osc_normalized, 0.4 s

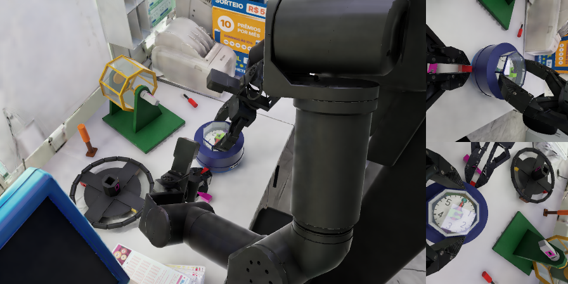R 253 -3 76, 45 20 -87, 42 -91 1, 92. L 247 92 22, 1 -77 -64, -100 -2 0, 15. Camera -21 596 847, 27 -58 -77, -90 -43 0

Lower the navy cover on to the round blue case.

[0.004, -0.007, 0.002, 0.004, -0.001, -0.182, -0.57, -0.006, -0.005, 0.000, -0.002, 0.002, -0.003, 0.96]
